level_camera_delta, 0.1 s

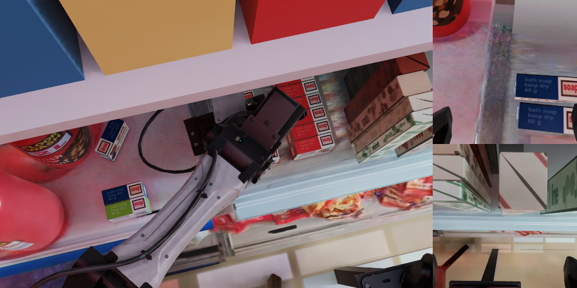R 375 581 151, -10 90 43, 97 0 22, 98. L 7 770 251, -24 77 59, 94 3 34, 94. Camera 885, 0 97 25, 100 0 0

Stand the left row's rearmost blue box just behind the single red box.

R500500500 L452497488504471501504
